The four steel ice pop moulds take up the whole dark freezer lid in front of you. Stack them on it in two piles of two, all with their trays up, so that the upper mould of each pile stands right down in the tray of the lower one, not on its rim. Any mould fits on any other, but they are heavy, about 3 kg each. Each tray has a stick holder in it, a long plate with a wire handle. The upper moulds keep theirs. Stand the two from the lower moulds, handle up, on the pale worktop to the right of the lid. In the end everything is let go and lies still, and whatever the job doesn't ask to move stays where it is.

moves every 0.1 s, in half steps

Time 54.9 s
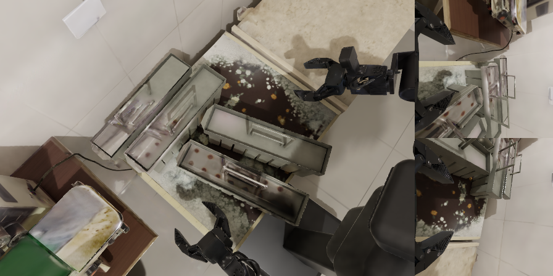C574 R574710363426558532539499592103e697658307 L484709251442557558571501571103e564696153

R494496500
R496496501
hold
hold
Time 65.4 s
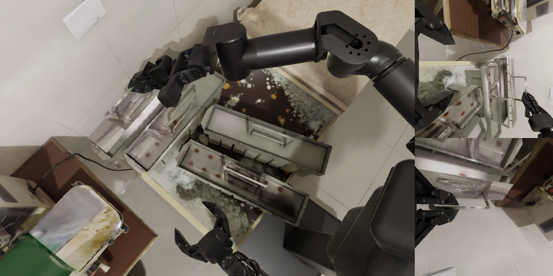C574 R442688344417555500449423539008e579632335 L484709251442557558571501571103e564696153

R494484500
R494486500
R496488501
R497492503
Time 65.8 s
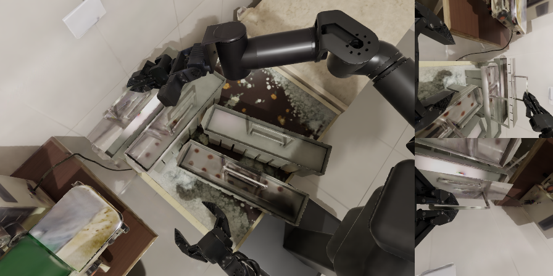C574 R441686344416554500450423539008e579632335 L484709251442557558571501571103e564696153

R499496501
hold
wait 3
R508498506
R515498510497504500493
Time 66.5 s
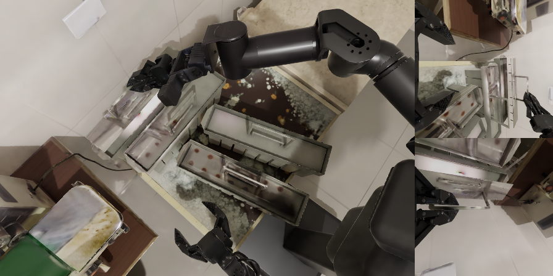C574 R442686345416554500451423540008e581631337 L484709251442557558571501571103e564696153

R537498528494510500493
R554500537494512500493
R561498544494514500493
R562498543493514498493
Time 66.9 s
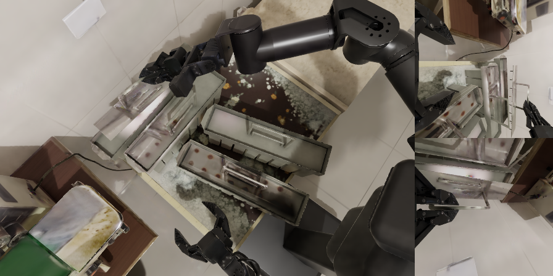C574 R452685352416554506455425548008e590628344 L484709251442557558571501571103e564696153

R560498537492512500493
R558496539493512501493
R561496542494512500493
R560496540493512498493
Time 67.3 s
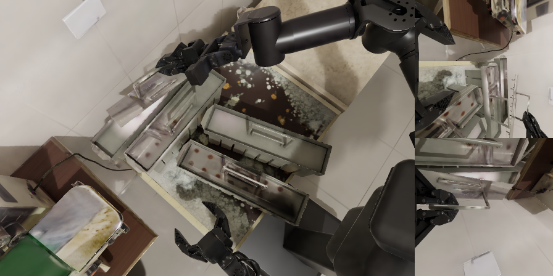C574 R464685360417555510459428556008e601627350 L484709251442557558571501571103e564696153

R560496540492514500493
R561498542493514501493
R560496540493512501493
R560496540493512501493
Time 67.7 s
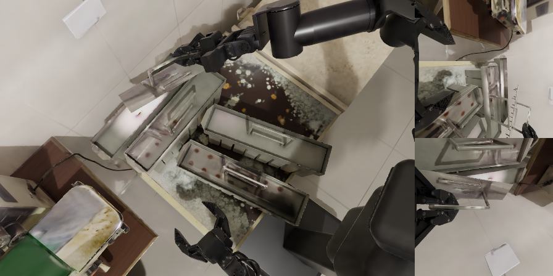C574 R476685369418555515465431564008e612626354 L484709251442557558571501571103e564696153

R560494540493512501493
R560496540493512498493
R560496540494514500493
R560496540494514500493
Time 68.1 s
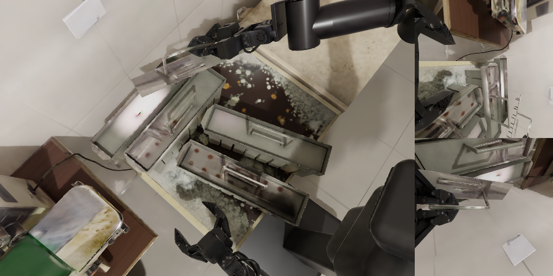C574 R488685377420556520472435570008e622625356 L484709251442557558571501571103e564696153

R558500539494514500493
R560500540494514500493
R561502539494512500493
R561502539494512500493
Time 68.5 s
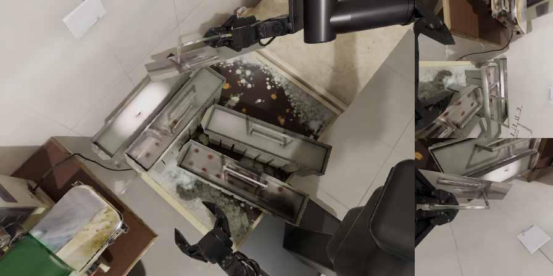C574 R500685386422557526479438576008e632625357 L484709251442557558571501571103e564696153

R561508539496514498493
R561512539496514498493
R561512536496514498493
R562514537499516499493
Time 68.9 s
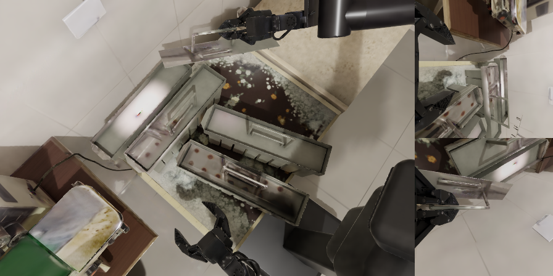C574 R513686394426559533488440579008e641626356 L484709251442557558571501571103e564696153

R562514537500514497493
R560516534497514497493
R561518536499514499493
R561520536500514497493
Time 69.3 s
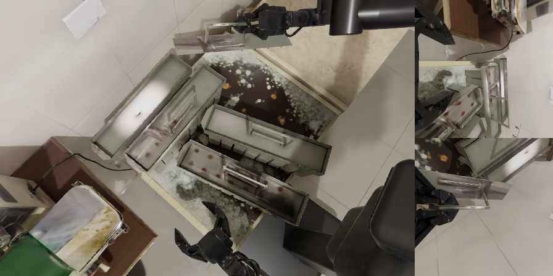C574 R525688402430560540496441580008e649627355 L484709251442557558571501571103e564696153

R561522536499514496493
R560524534500514497493
R560524534502514496493
R563528532500514494493
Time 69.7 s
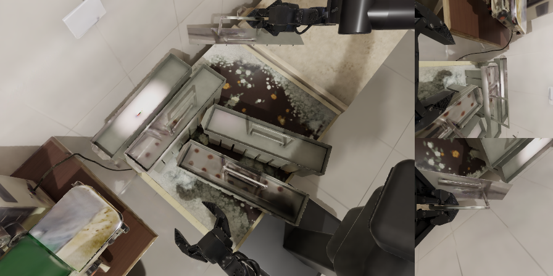C574 R537692410436561548503440580008e655629353 L484709251442557558571501571103e564696153

R563530532502516496493
R560530532502516496493
R560534532503514494493
R560534532503514494493
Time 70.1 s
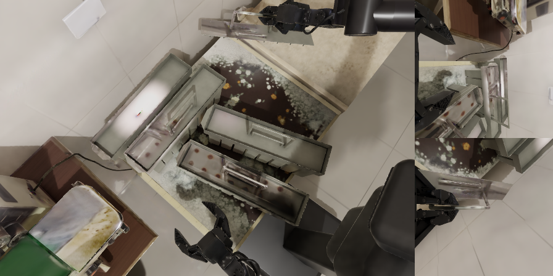C574 R549697417444561556511438578008e659630352 L484709251442557558571501571103e564696153

R563536532503516494493
R561538530503516494493
R561538530504514493493
R563540532504514493493
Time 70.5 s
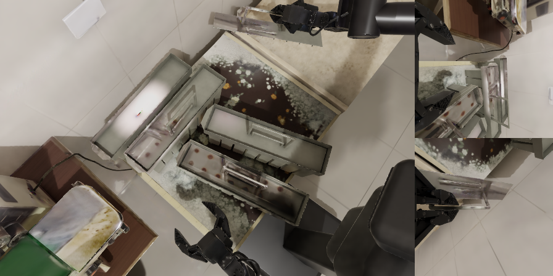C574 R560702424452560564518436574008e662631351 L484709251442557558571501571103e564696153

R561538533504516493493
R560538532503516494493
R560538529503514494493
R561540530504514493493
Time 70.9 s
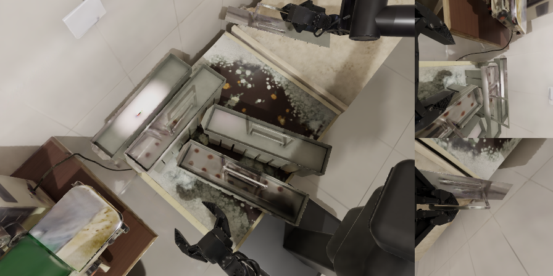C574 R572708432462559571524432570008e663633350 L484709251442557558571501571103e564696153

R563540532503516492493
R561540530502516493493
R558536530503514494493
R560538532504514493493
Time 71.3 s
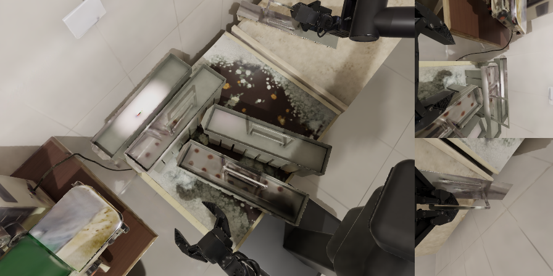C574 R584714439473559576530430565008e663634350 L484709251442557558571501571103e564696153

R561540530504516493493
R560540529504516493493
R560538529504514493493
R561538530503514494493
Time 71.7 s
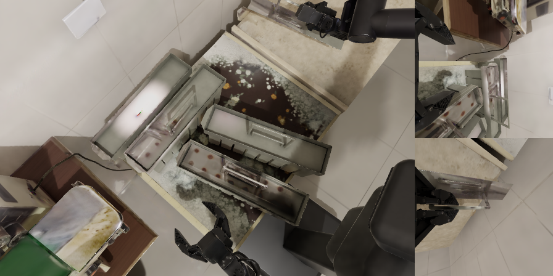C574 R595720446483556581535427558008e661635351 L484709251442557558571501571103e564696153

R561538530502516493493
R563538532503516492493
R561538530504514493493
R563538529504514493493
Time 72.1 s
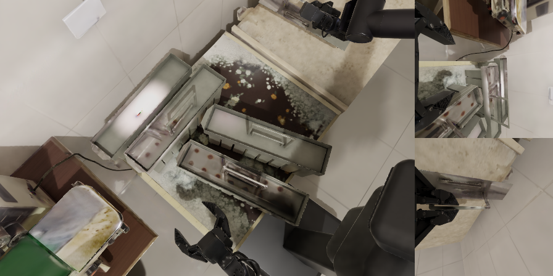C574 R607726453494554584540424552008e657637352 L484709251442557558571501571103e564696153

R559546524503514492493
R547548521502512493493
R538546514500508494493
R529542508500504494493
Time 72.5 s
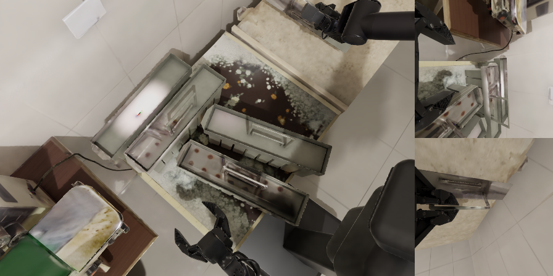C574 R614734457502553585542423548008e652641353 L484709251442557558571501571103e564696153

R523538504
R516536502
R514530500500502497493
R514526498
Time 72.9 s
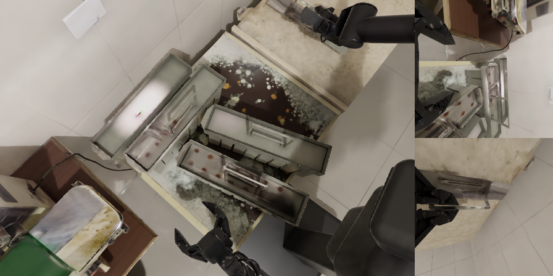C574 R616739458504553585542422547008e649644354 L484709251442557558571501571103e564696153

R513522499
R511514500
R511514498
R509516497
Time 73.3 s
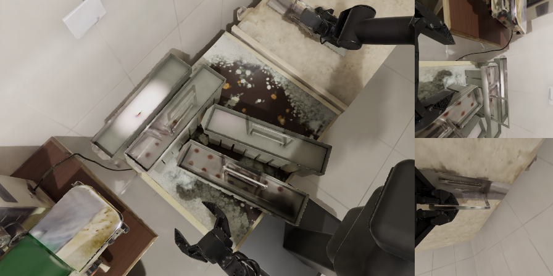C574 R616741458504553585542422546008e648645354 L484709251442557558571501571103e564696153

R509518497
R509518497
R510516496
R510512496
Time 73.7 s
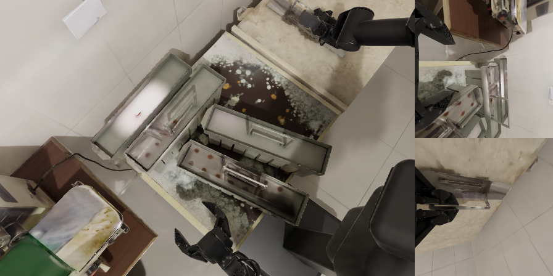C574 R616743458504553585542422546008e647646354 L484709251442557558571501571103e564696153

R510508496
R510506499
R510506499
R507504499
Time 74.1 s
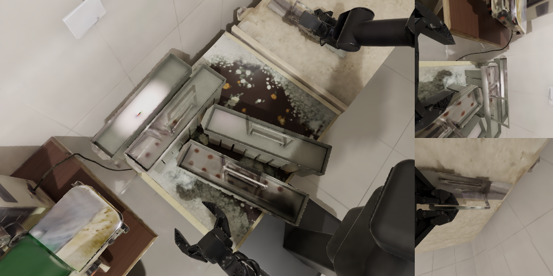C574 R617743458504553585542422547008e647646354 L484709251442557558571501571103e564696153

R504502499
hold
hold
hold
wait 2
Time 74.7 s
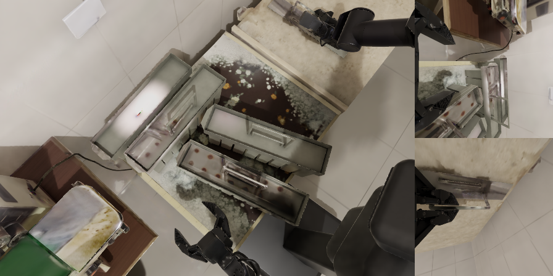C574 R617743458504553585541422547008e647647354 L484709251442557558571501571103e564696153

R500500500501500499540
R500500500501500499540
R499502499500500500535
R499506496497500500516
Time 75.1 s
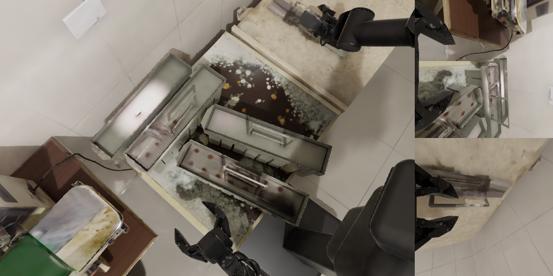C574 R617743458504552585541421546045e647647354 L484709251442557558571501571103e564696153

R499506496497500500506
R499504496
R499504496
hold
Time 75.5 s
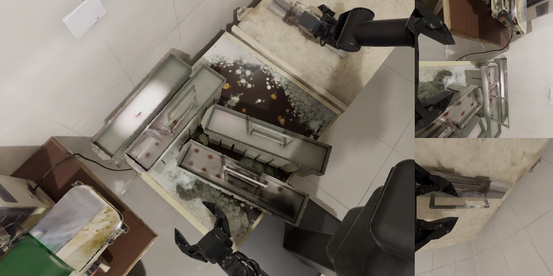C574 R617743458504553585541422546048e647646354 L484709251442557558571501571103e564696153

hold
R500494492
R499488482
R498470463
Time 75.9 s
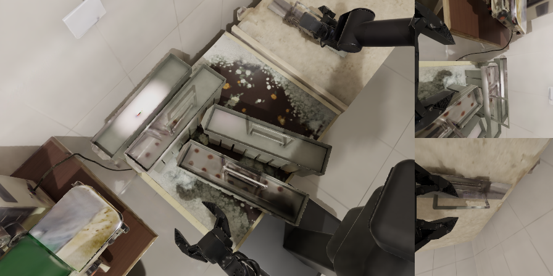C574 R617742455505553585541421546048e650645353 L484709251442557558571501571103e564696153

R495456445
R486454439496498504500
R478458438491496505500
R479460443490496507500
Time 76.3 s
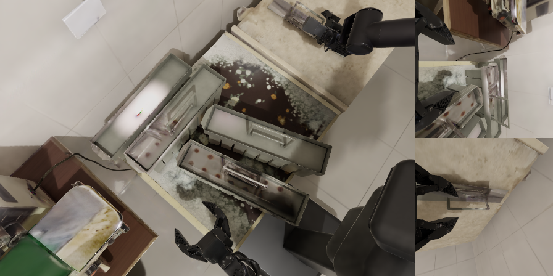C574 R615734442503557582541424551048e660638351 L484709251442557558571501571103e564696153

R474464443486496508500
R471468442484494509500
R466468444484494509500
R471468442481494509500
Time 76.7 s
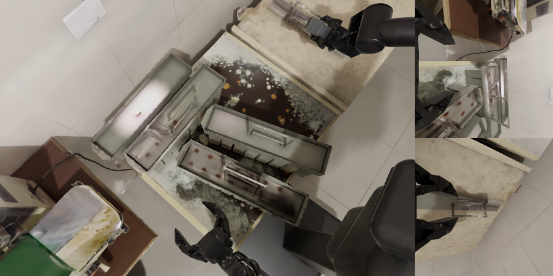C574 R610729429497567575542433561048e669635347 L484709251442557558571501571103e564696153

R466468441481494509500
R471466442484494509500
R468468442481494509500
R469468441481494509500
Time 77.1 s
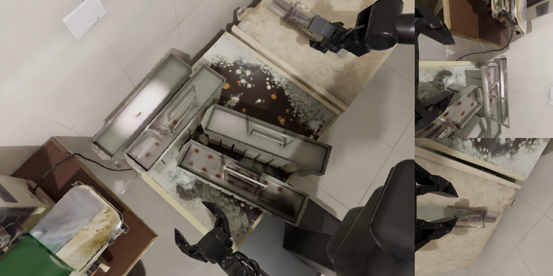C574 R604724417490576564543445572048e674634344 L484709251442557558571501571103e564696153

R468466445484494509500
R471470442481494509500
R469470441481494509500
R469468444483494508500
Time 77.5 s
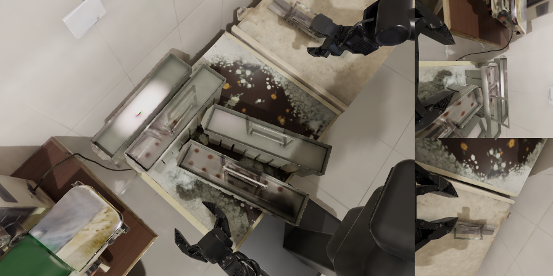C574 R598718404483584552542459580048e677633342 L484709251442557558571501571103e564696153

R471470442483494508500
R471470442484494509500
R471472442484496509500
R471474442486496508500
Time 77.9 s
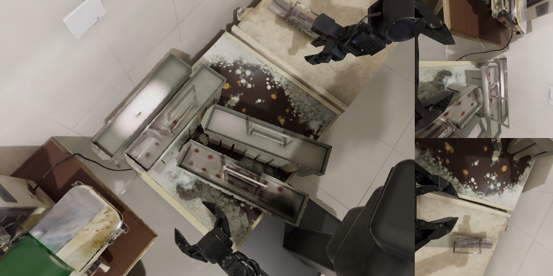C574 R593713391477589540541472587048e678632341 L484709251442557558571501571103e564696153

R469474444486496508500
R471474442486496508500
R472474444488496508500
R469478441487496509500
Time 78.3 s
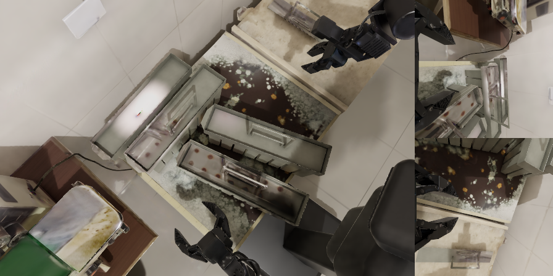C574 R586709378471591529540484590048e678632341 L484709251442557558571501571103e564696153

R471480442486496508500
R471480442488496508500
R469480441488496508500
R471482440488498508500
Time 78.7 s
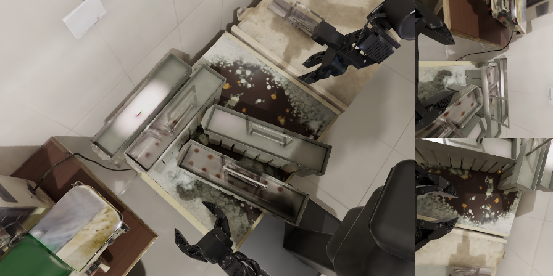C574 R581705365465592519538495592048e678632341 L484709251442557558571501571103e564696153

R469482441490498507500
R468484437490496507500
R468484440491498508500
R471486440491498508500
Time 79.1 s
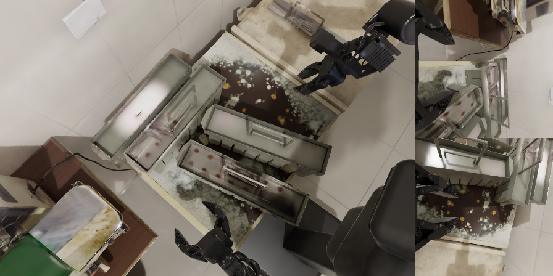C574 R574702352460591512537504593048e677631342 L484709251442557558571501571103e564696153

R469488435490498507500
R471490437490498507500
R472492435491498508500
R471494434491500508500
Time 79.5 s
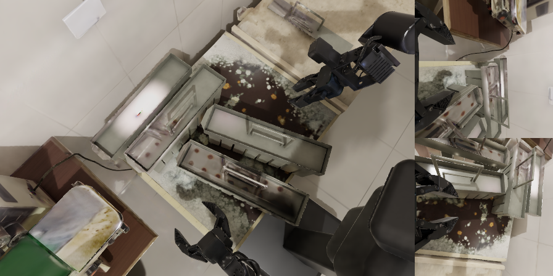C574 R567699340454589506536513592048e676631343 L484709251442557558571501571103e564696153

R472494433491500505500
R472494433491498505500
R470494433493498507500
R474496440494500505500
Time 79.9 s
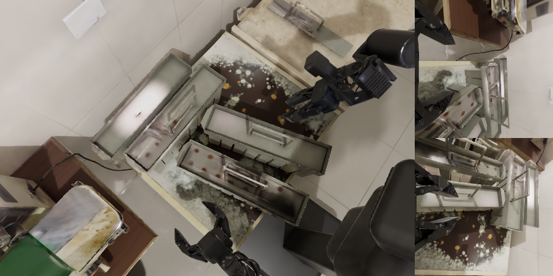C574 R561697327449586501536519591048e673631345 L484709251442557558571501571103e564696153

R486500459
R490500466496500501500
R485500467496500504500
R488500467
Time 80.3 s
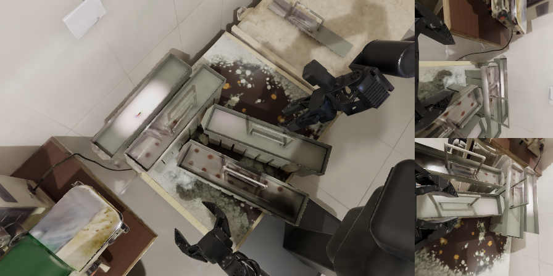C574 R558696320447585499535522591048e670631346 L484709251442557558571501571103e564696153

R491500473496498501500
R492500477
R493500484497500503500
R498502489
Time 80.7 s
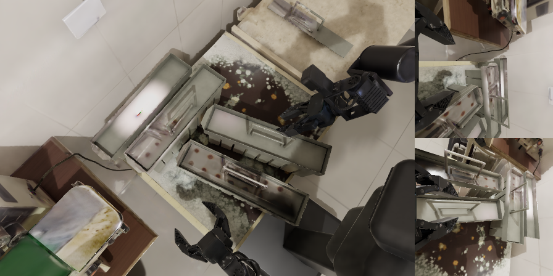C574 R556696316446584497534525591048e669631347 L484709251442557558571501571103e564696153

R497502491
R497500491
R498500489
R496500487499500501500
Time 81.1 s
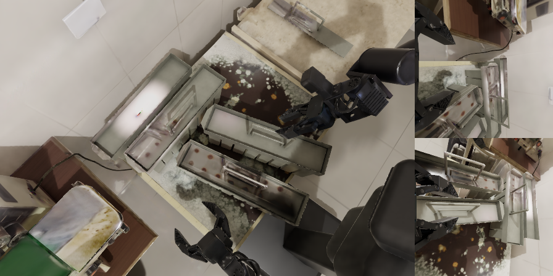C574 R555695314446584497534525591048e668631348 L484709251442557558571501571103e564696153

R498502489
R499502493
hold
hold
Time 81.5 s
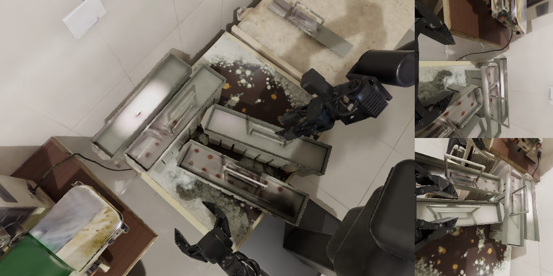C574 R555696313445584497534526590048e667631348 L484709251442557558571501571103e564696153

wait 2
R499506499
R496510498
R493518496499500499500
R489522494
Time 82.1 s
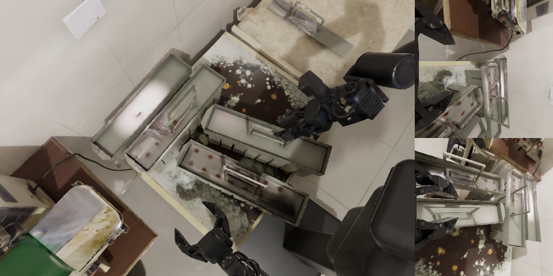C574 R554698313445584497534526590048e665631349 L484709251442557558571501571103e564696153

R490518495
R493516496
R492514500
R493514498
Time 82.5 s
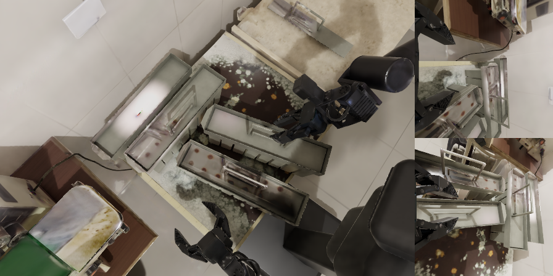C574 R552701312446584497534526590048e663631350 L484709251442557558571501571103e564696153

R493512498
R493510498
R497506500
R497506500
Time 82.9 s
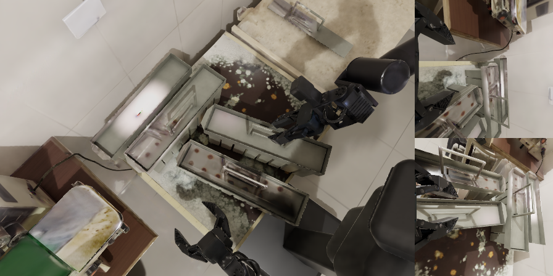C574 R551703312446584497534526590048e661632351 L484709251442557558571501571103e564696153

R494508500
R494506500
hold
hold
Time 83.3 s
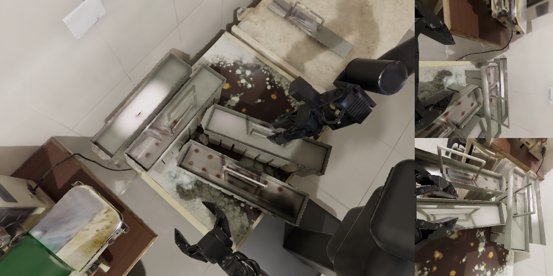C574 R550703312446584497534526590048e660632351 L484709251442557558571501571103e564696153

hold
hold
R500500500500502500460
R500500500500502500460
R501502499499500499462
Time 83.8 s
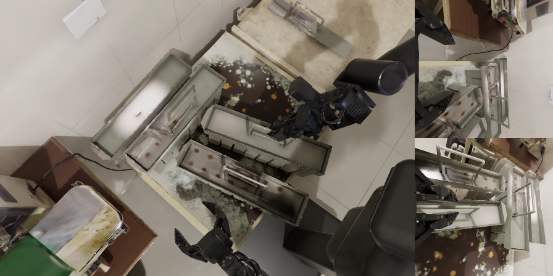C574 R550704312446584497535526590015e660632351 L484709251442557558571501571103e564696153

R501502499499500499480
R500500500500500500493
R500500500500500500493
R500500500500500500493
R500490500
R500480500
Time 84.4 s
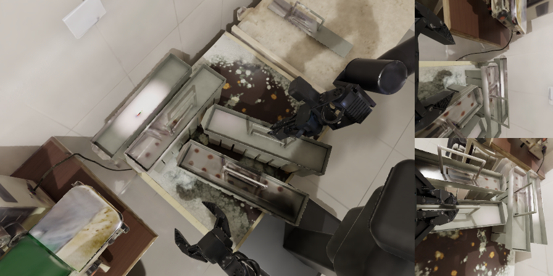C574 R551703312447585496535526590009e660632351 L484709251442557558571501571103e564696153

R499452501
R493428504
R493420512503502506493
R498424518503502506493
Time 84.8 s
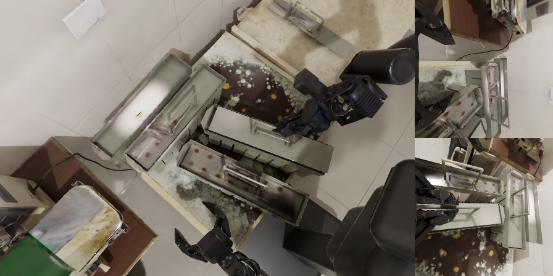C574 R552693311448585495535527590009e662629350 L484709251442557558571501571103e564696153

R507442537504506507493
R517458550504510507493
R528474562503514506493
R533482565504516504493
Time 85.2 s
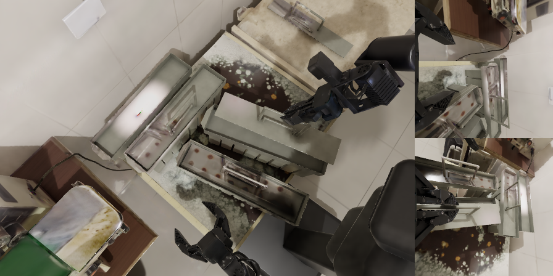C574 R558687320446584500540526588009e672630345 L484709251442557558571501571103e564696153

R531484562504516504493
R531486562501514504493
R532488566501514504493
R535490572504516504493
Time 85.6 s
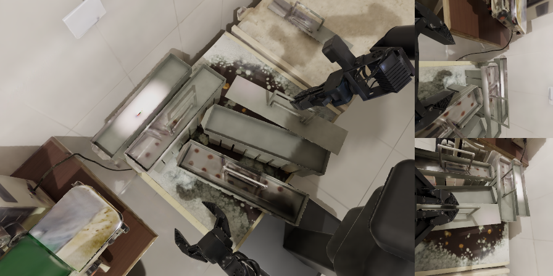C574 R566686332446584505548525584009e682632338 L484709251442557558571501571103e564696153

R533492570504514504493
R532494569501512504493
R532494572501512504493
R532496572504512504493
